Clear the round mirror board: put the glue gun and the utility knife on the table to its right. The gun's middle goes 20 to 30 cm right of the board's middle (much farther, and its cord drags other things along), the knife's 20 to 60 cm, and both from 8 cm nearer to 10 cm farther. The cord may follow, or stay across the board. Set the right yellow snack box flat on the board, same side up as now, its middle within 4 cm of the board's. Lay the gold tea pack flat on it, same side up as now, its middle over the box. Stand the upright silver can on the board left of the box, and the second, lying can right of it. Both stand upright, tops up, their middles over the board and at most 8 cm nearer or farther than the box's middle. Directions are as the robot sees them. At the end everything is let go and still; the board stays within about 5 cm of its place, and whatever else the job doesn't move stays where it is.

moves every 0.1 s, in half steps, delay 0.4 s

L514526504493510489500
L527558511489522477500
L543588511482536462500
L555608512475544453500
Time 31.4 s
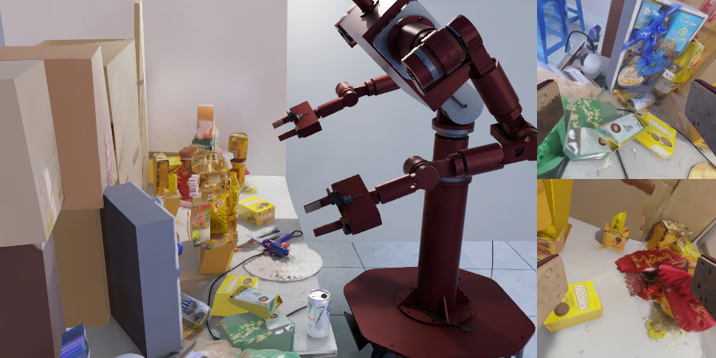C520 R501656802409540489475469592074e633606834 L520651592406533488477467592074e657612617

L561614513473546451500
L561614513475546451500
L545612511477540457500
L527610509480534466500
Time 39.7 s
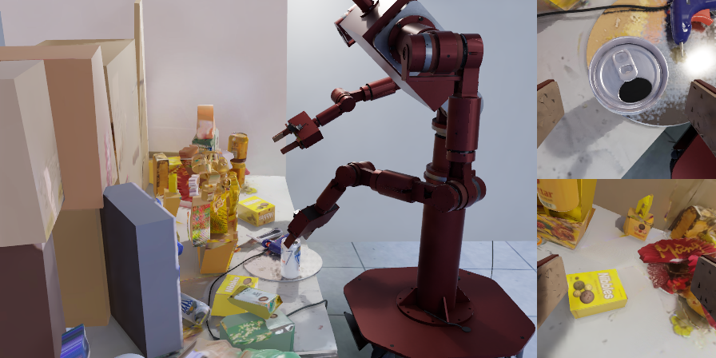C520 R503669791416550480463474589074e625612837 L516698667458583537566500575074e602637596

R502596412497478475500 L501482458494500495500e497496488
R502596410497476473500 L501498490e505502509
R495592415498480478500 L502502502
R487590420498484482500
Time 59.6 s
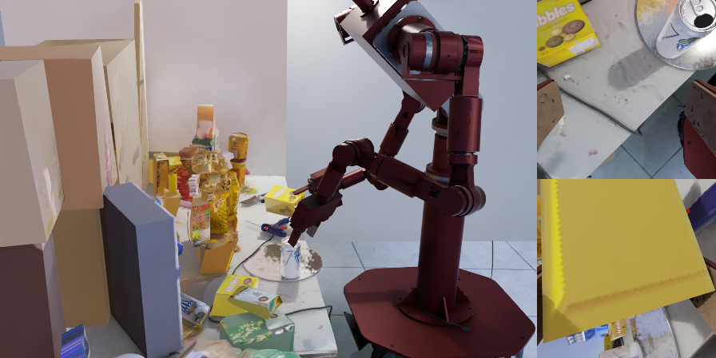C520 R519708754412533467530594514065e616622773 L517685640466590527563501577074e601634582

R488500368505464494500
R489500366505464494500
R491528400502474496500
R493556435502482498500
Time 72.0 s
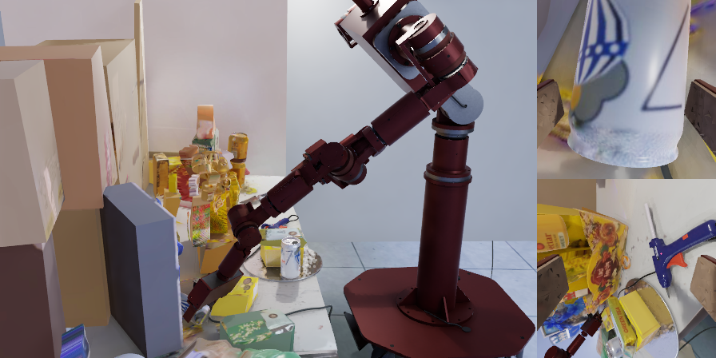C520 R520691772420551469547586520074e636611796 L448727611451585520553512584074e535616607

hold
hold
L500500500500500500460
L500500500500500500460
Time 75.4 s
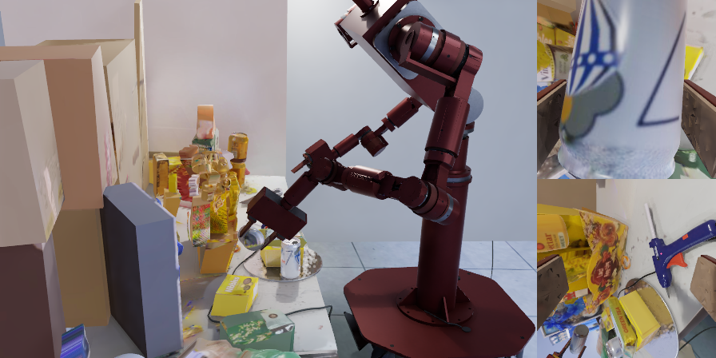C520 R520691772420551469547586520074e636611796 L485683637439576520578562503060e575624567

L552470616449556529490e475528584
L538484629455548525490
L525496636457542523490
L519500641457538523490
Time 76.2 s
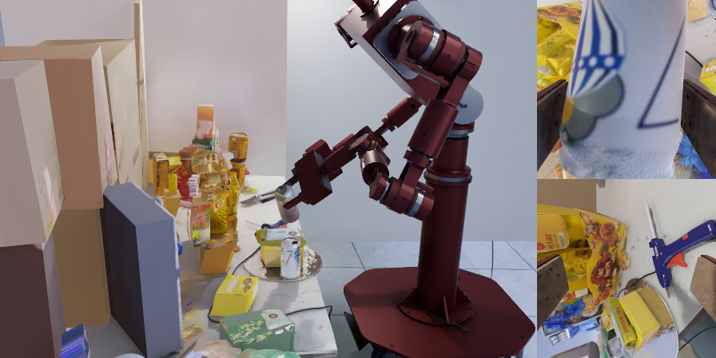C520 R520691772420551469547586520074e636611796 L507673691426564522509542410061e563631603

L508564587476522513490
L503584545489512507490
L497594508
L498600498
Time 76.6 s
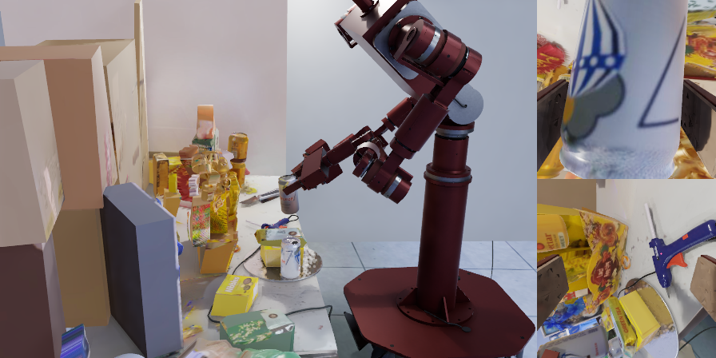C520 R520691772420551469547586520074e636611796 L509676716423560522485515402061e559629628

L498602496
L500574500
L502548502
L500524500
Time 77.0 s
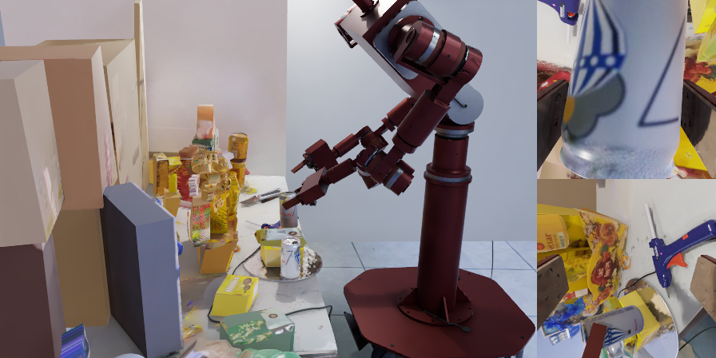C520 R520691772420551469547586520074e636611796 L509698724422558522477507403061e565628642

hold
L500500500
hold
hold
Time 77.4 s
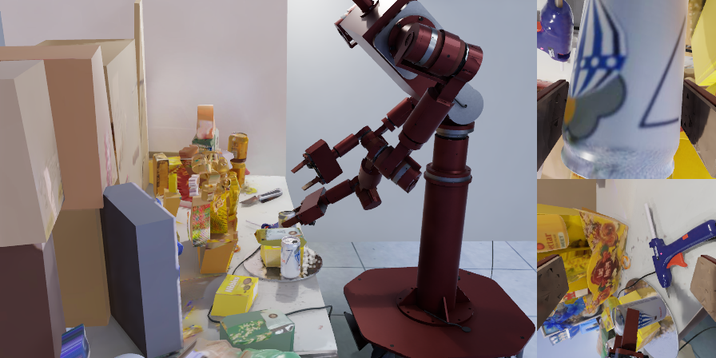C520 R520691772420551469547586520074e636611796 L509707725422558523476507403060e570627647

hold
hold
L498504498
L498506496
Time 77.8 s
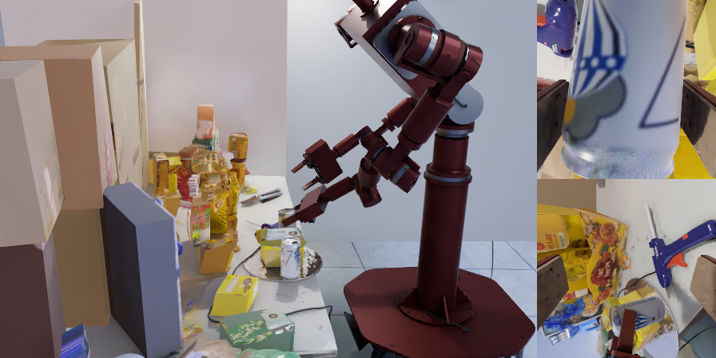C520 R520691772420551469547586520074e636611796 L509707724422558523477507403060e569627647

L500506496
L500506496
L500502498500500502515
L500500500500500502515
L500500500500500500510
hold
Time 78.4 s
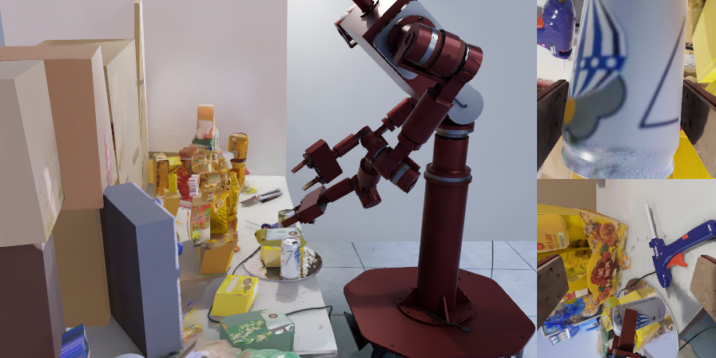C520 R520691772420551469547586520074e636611796 L509708724422558523477507403060e569627647

hold
hold
hold
hold
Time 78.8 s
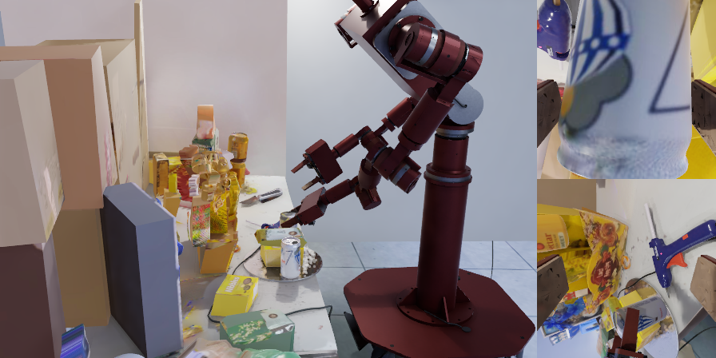C520 R520691772420551469547586520074e636611796 L509709723422558522477506403074e570627647

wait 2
L510484497
L523466492
L534448484
L544436481
L538426466
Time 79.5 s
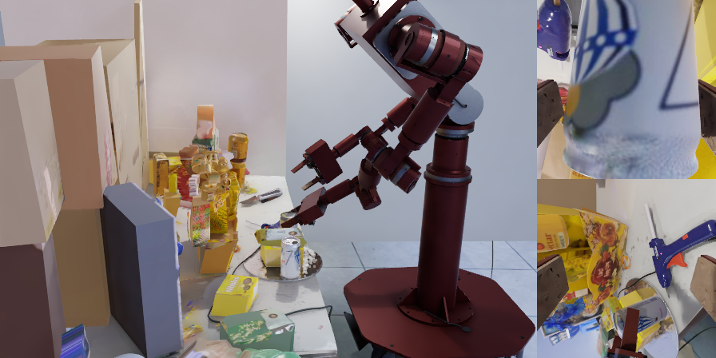C520 R520691772420551469547586520074e636611796 L510708723422558523477506403074e569628645

L529416453
L523410442e502518426
L519408440e508514430
L516428449
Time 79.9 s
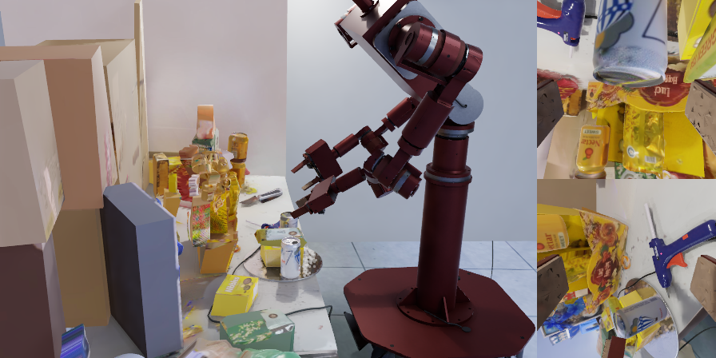C520 R520691772420551469547586520074e636611796 L518695720422558523476506403074e567631636

L510446463
L506472483
L500496496
hold
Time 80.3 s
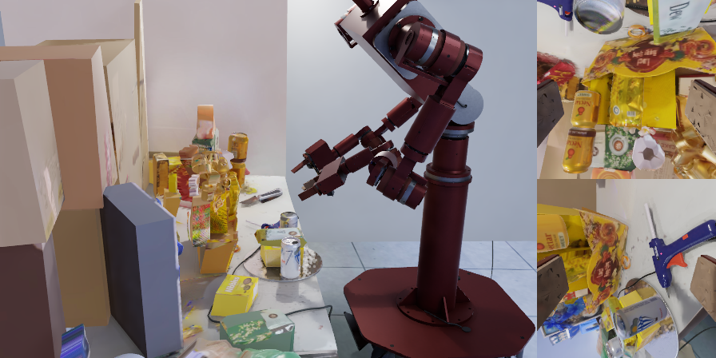C520 R520691772420551469547586520074e636611796 L523674708422558523476507403074e567634622

hold
hold
hold
hold
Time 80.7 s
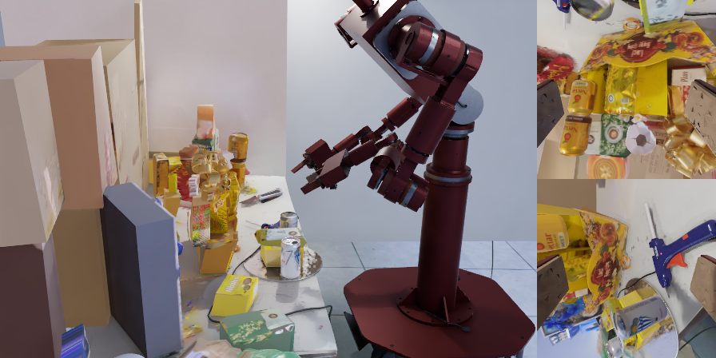C520 R520691772420551469547586520074e636611796 L524671705422558523477507403074e566634619

hold
hold
hold
hold
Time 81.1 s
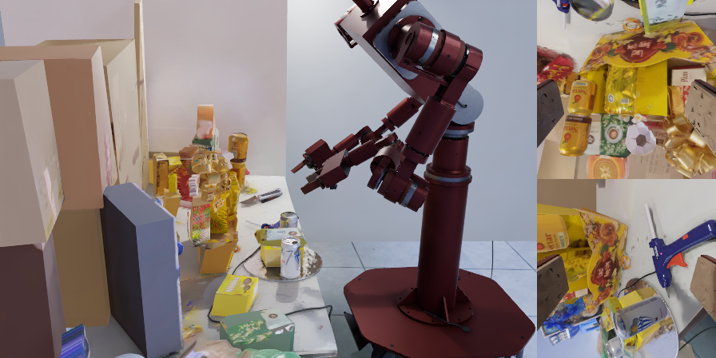C520 R520691772420551469547586520074e636611796 L524671705422558523477507403074e566634619

hold
hold
hold
hold
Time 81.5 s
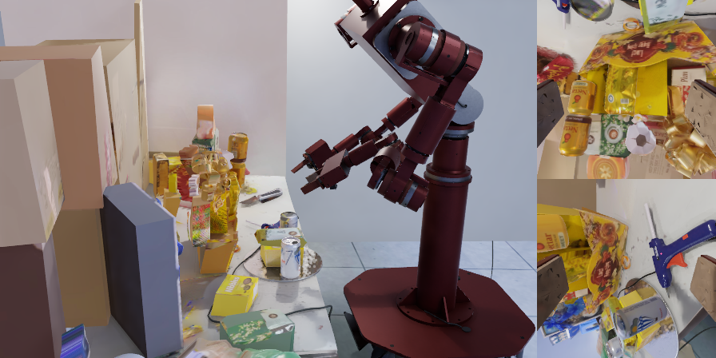C520 R520691772420551469547586520074e636611796 L524671705422558523477507403074e566634619

done
